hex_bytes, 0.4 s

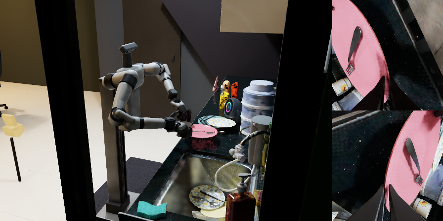R 147 761 1635, 45 70 55, 44 -71 55, 6. L 151 764 1809, 38 74 -55, -42 67 61, 6. Base. Camera 827, 0 34 94, 100 0 0

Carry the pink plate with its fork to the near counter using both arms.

85E6DE8DF82182881BFFF8489268D77E181C7DEFFF800800800
